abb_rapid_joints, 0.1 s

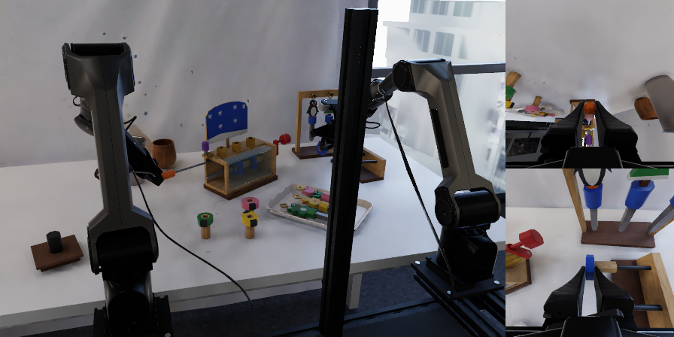R joints -8 126 -89 34 21 -35, 565 -257 80, 63 18 -75, 14 -98 -11, 14. L joints 8 108 -64 -51 47 -76, 397 254 93, 33 -48 -81, 86 52 4, 18. Camera -578 232 528, 90 -20 -40, -22 -98 0
T_ROB_R: MoveAbsJ [-7.7,126.3,-88.6,34.2,20.7,-35.1], vmax, fine, tool0;
T_ROB_R: g_MoveTo 13.8;
T_ROB_L: MoveAbsJ [7.5,107.5,-63.9,-50.8,46.8,-76.3], vmax, fine, tool0;
T_ROB_L: g_MoveTo 17.6;

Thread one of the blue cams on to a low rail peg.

T_ROB_R: MoveAbsJ [-8.3,126.4,-88.7,34.9,21.2,-36.2], vmax, fine, tool0;
T_ROB_R: g_MoveTo 0.0;
T_ROB_L: MoveAbsJ [3.8,109.9,-66.7,-51.3,44.4,-80.4], vmax, fine, tool0;
T_ROB_L: g_MoveTo 0.0;
